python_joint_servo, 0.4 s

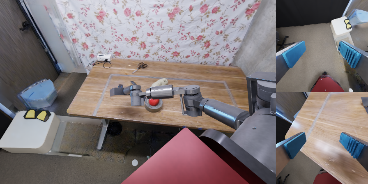R joints 146 -74 7 53 26 -39 -91, 605 -302 130, 67 4 -74, -30 -90 -32, 74. L joints -99 -80 121 -97 23 86 -69, 477 456 158, 49 39 -78, 62 -79 -1, 73. Torso joints 374. Base. Head -38 48. Camera 44 -49 813, 53 -41 -74, -61 -79 0
right.servo_j([2.551, -1.284, 0.119, 0.928, 0.455, -0.682, -1.594])
right.gripper.move(0.074)
left.servo_j([-1.727, -1.396, 2.116, -1.692, 0.401, 1.495, -1.198])
left.gripper.move(0.073)
torso.move(0.374)
base.move(0.000, 0.000, 0.000)
head.move(-0.663, 0.836)

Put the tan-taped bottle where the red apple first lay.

right.servo_j([2.428, -1.100, 0.433, 0.916, 0.392, -0.795, -1.213])
left.gripper.move(0.074)
